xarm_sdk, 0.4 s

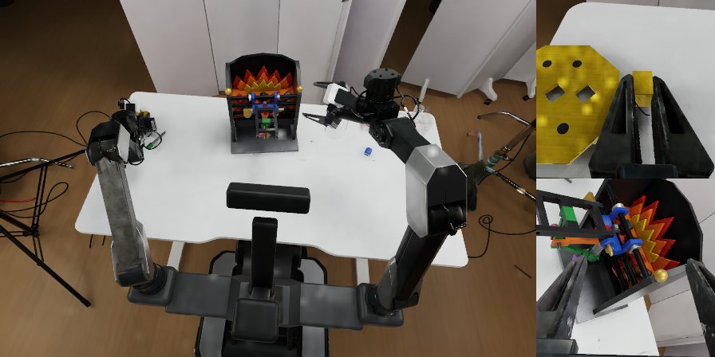R 411 -88 325, 46 84 -28, 80 -26 54, 75. L 572 497 30, 94 12 -33, 13 -99 -1, 14. Camera -163 -15 902, 50 3 -87, 8 -100 1
right.set_servo_cartesian([411.4, -88.3, 324.8, 117.0, -52.4, 129.2])
right.set_gripper_position(677)
left.set_servo_cartesian([571.7, 496.9, 30.2, -178.6, -70.6, 5.9])
left.set_gripper_position(125)

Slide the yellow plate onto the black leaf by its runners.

right.set_servo_cartesian([411.5, -88.3, 324.7, 117.0, -52.5, 129.3])
right.set_gripper_position(685)
left.set_servo_cartesian([571.9, 494.7, 30.3, -178.4, -70.6, 5.4])
left.set_gripper_position(0)
